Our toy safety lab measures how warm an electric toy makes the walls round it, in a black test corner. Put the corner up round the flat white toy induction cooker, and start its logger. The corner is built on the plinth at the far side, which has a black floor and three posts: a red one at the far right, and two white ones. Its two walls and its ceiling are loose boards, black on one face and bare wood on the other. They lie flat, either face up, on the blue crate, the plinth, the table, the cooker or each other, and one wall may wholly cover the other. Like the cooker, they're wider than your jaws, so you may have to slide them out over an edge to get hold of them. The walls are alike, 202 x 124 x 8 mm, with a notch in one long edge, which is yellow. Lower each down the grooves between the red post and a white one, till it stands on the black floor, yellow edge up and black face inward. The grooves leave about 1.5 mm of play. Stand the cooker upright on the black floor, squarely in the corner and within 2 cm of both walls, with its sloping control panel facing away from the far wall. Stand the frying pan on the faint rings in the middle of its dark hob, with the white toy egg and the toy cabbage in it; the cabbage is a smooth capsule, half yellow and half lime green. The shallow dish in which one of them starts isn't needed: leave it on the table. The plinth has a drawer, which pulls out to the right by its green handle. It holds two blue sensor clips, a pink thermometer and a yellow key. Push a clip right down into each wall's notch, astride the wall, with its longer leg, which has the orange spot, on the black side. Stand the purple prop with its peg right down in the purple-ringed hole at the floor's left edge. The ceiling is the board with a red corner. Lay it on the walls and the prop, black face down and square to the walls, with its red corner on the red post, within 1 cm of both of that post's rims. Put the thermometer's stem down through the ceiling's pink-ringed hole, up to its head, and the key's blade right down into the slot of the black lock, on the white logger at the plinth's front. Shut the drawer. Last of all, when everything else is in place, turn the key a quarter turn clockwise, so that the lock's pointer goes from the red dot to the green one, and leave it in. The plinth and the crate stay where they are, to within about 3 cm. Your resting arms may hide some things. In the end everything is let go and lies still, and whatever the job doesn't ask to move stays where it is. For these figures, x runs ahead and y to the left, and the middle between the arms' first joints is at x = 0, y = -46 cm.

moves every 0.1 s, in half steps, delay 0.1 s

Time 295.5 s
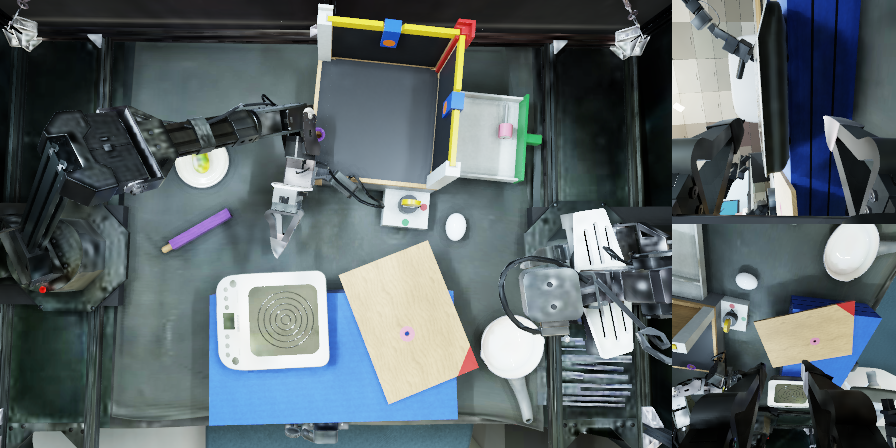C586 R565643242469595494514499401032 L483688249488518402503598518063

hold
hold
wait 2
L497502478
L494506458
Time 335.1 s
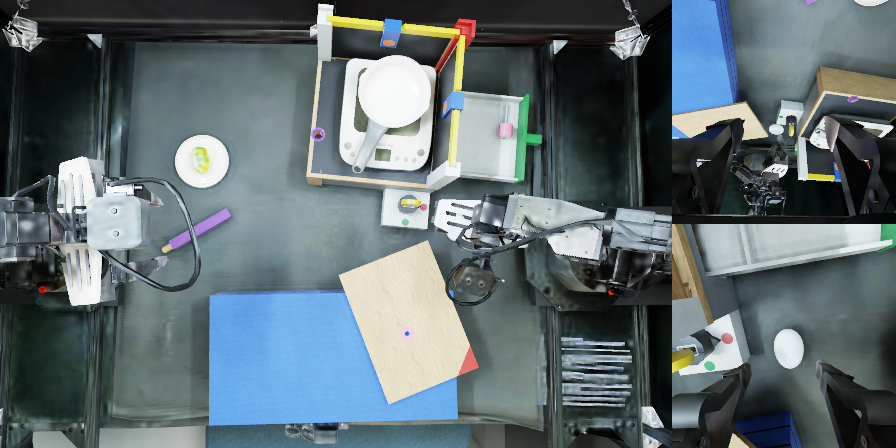C586 R562700264498600500597502475061 L452643258549587506489499599063

R504508499
R504506499
hold
hold
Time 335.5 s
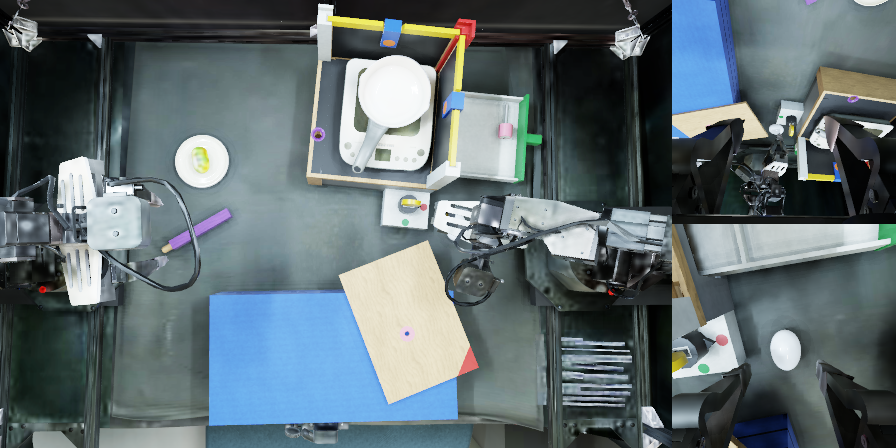C586 R563701264500600500597500475061 L452643258549587506489499599063

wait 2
R500518500
R500536500
R498548500
R498552500
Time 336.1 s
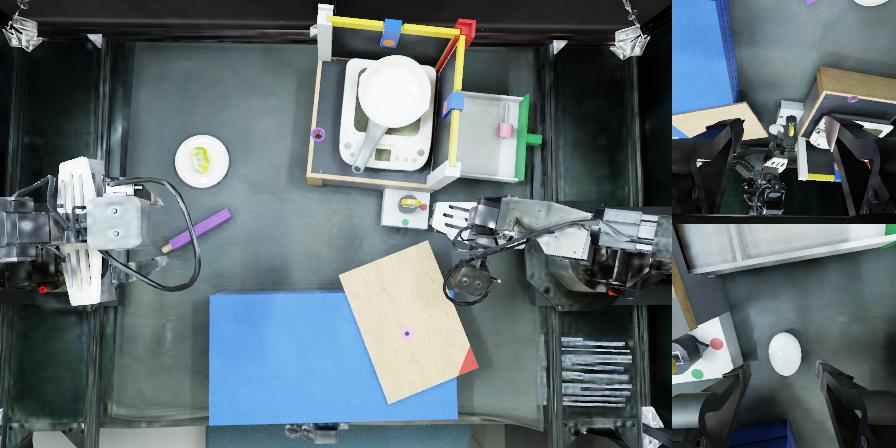C586 R563705264500600500597500475061 L452643258549587506489499599063

R500542500
R500528500
R500516500
R500508500
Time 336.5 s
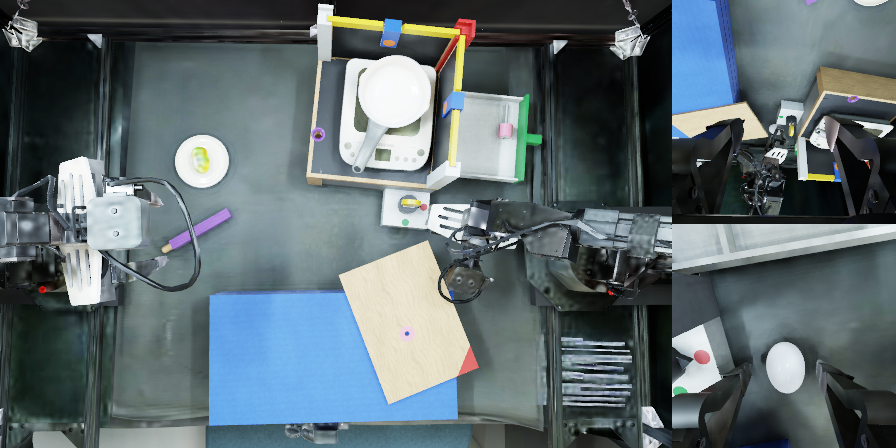C586 R563711264500600500597500475061 L452643258549587506489499599063

hold
hold
hold
hold
R500500500498500500460
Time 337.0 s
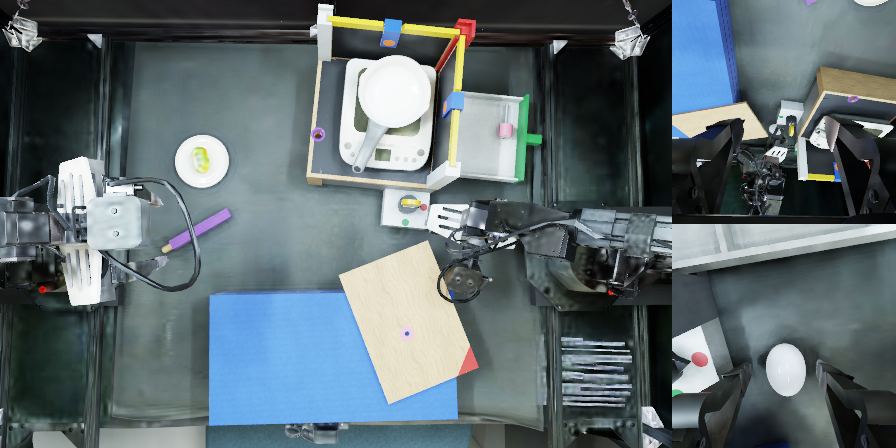C586 R562712264500600500597500475061 L452643258549587506489499599063

R500500500498500500460
R500500500500500500460
R500500502500500500464
R500500502500500500464
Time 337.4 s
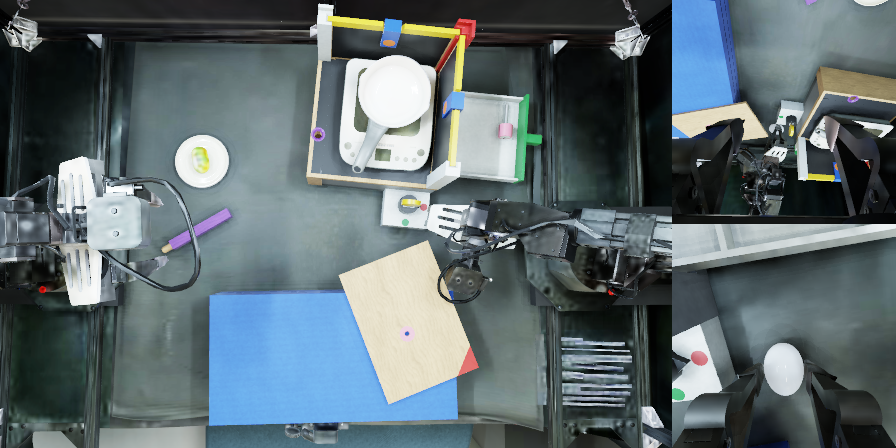C586 R562712264500600500597500476037 L452643258549587506489499599063

R500500500500500500464
R500478502
R500456500
R498436500
